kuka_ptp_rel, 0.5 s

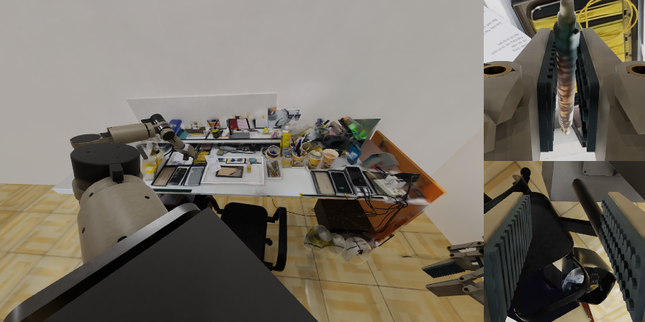R joints 36 113 85 35 -147 -94 -81, 404 -153 321, -23 24 -94, -97 -13 21, 29. L joints 19 -1 -11 -87 113 -53 -36, 381 802 112, 39 35 -85, -51 85 12, 7. Base. Head 46 43. Camera 104 39 712, 49 57 -66, 71 -70 -7

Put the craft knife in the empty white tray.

R: GRIP(29.8)
L: PTP_REL {A1 1.87, A2 2.21, A3 6.34, A4 19.77, A5 -3.92, A6 9.33, A7 0.82}
L: GRIP(1.0)
